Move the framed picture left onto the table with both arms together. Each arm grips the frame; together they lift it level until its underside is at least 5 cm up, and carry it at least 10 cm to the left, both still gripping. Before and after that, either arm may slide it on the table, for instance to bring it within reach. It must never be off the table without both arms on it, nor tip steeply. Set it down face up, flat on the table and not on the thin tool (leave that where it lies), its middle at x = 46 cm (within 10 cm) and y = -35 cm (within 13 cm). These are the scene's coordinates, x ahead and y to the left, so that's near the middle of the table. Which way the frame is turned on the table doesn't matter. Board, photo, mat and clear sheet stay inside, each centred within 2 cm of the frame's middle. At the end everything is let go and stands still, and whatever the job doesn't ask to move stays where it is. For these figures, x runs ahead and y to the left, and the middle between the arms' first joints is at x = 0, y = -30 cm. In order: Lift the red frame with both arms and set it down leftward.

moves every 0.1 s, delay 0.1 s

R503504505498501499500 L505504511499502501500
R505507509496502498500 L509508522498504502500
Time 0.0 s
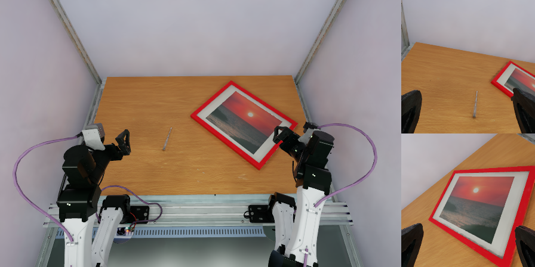C558 R578677360492549587581554477089 L427660350512526596596474495089

R508511514494503497500 L516513533497506504500
R510512517494503497500 L518511540499506505500
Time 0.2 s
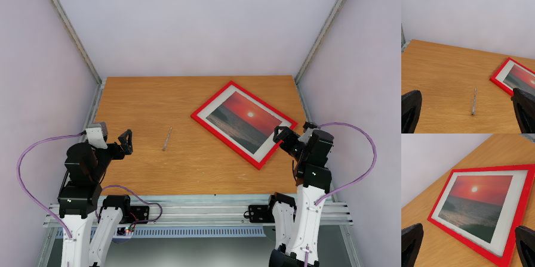C558 R579679361492551585581554475089 L429663352515531594596474493089

R511509519496504496500 L520506542502506505500
R510502516499503496500 L512496531505503504500
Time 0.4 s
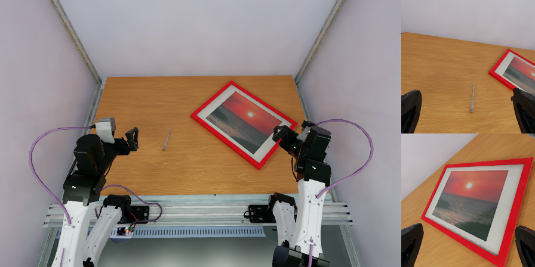C558 R580683362493557582580552471089 L433668358519536591596475490089

R509500516500503495495 L514494531507503504495
R509500517500503495495 L518493531507504504495
